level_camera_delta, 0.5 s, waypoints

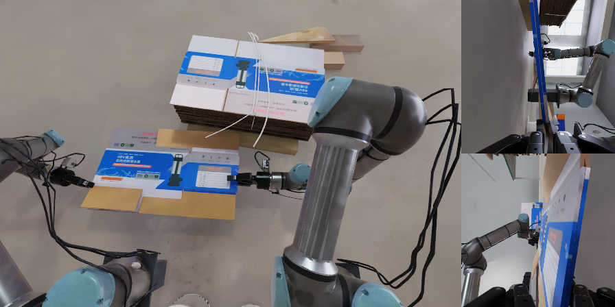R -24 905 249, -100 2 3, 2 100 1, 42. L -619 907 228, 96 1 -26, 1 -100 1, 11. Camera 999, -2 93 38, 100 2 0

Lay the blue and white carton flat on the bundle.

R507500499499500501459 L500500500500500500489
